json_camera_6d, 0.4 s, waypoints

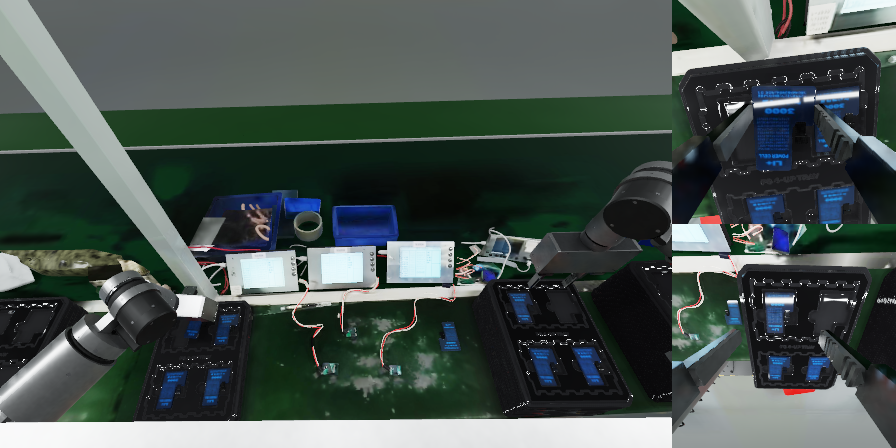R 453 123 677, 1 62 78, 100 -2 1, 67. L -333 223 781, 4 41 91, 100 5 -6, 51. Base. Camera 848, -1 -63 -78
{"right": {"position": [0.453, 0.123, 0.677], "rotation": [-0.018, -0.783, 0.622, 1.000, -0.019, 0.005], "gripper": 0.067}, "left": {"position": [-0.333, 0.223, 0.781], "rotation": [0.069, -0.911, 0.406, 0.997, 0.047, -0.064], "gripper": 0.051}, "base": [0.000, 0.000, 0.000]}

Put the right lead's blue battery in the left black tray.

{"right": {"position": [0.453, 0.124, 0.677], "rotation": [-0.017, -0.783, 0.622, 1.000, -0.017, 0.006], "gripper": 0.067}, "left": {"position": [-0.367, 0.229, 0.773], "rotation": [-0.040, -0.917, 0.397, 0.999, -0.034, 0.023], "gripper": 0.036}, "base": [0.000, 0.000, 0.001]}
